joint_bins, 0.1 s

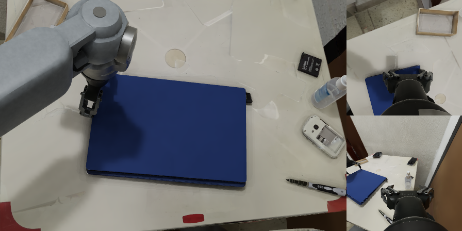R joints -121 72 70 135 21 -32 -38, 301 -329 158, 78 25 -58, 29 -96 -2, 102. L joints 19 -38 42 -101 -156 -31 -78, 416 215 10, 4 3 -100, 94 -34 3, 95. Camera 99 195 858, 30 -16 -94, -7 -99 15

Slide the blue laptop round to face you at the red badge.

128 128 128 128 128 128 128 255 132 128 124 126 131 126 126 231
